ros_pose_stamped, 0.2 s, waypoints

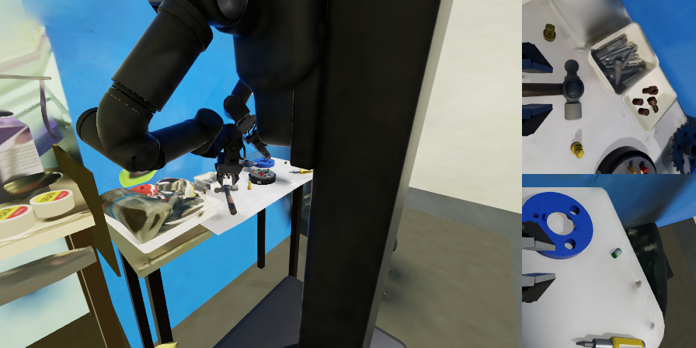R 315 -318 75, 0 -61 -79, -93 30 -23, 26. L 220 15 69, 44 -24 -86, -57 -82 -6, 35. Camera -402 537 393, 62 -70 -35, -75 -66 0
right_pose: {position: {x: 0.3146, y: -0.3178, z: 0.0751}, orientation: {x: 0.529, y: -0.785, z: 0.268, w: 0.179}}
right_gripper: {position: 0.0260}
left_pose: {position: {x: 0.2201, y: 0.0146, z: 0.0686}, orientation: {x: 0.920, y: -0.293, z: 0.256, w: 0.051}}
left_gripper: {position: 0.0351}

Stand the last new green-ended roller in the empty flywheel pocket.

right_pose: {position: {x: 0.3099, y: -0.3319, z: 0.0737}, orientation: {x: 0.557, y: -0.757, z: 0.282, w: 0.194}}
right_gripper: {position: 0.0272}
left_pose: {position: {x: 0.2202, y: 0.0146, z: 0.0686}, orientation: {x: 0.920, y: -0.293, z: 0.255, w: 0.051}}
left_gripper: {position: 0.0355}
